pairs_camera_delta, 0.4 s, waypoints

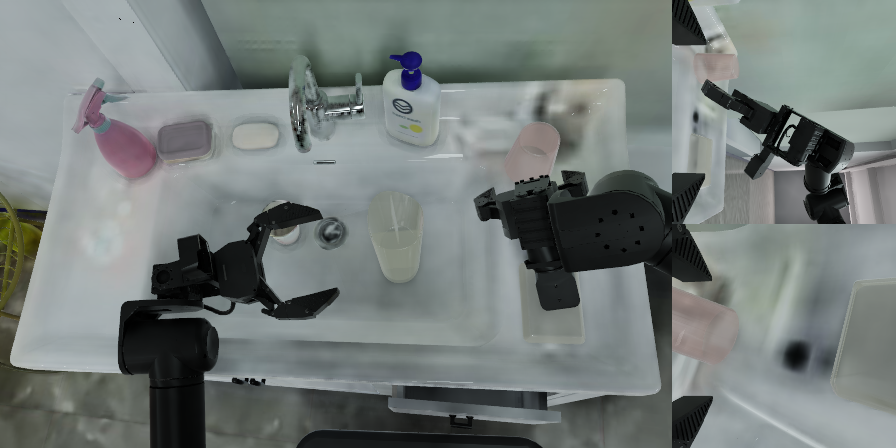R 306 -61 879, 30 -29 91, -90 22 37, 101. L 8 35 777, 97 -24 -6, 21 93 -31, 108. Camera 866, -14 -35 -93

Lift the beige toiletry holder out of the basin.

R: position x=-111 y=+37 z=+53 rotation rx=-13.8 ry=-13.5 rz=+13.2 grip=+1 | L: position x=+0 y=+0 z=+0 rotation rx=+0.0 ry=-0.1 rz=+0.0 grip=-1
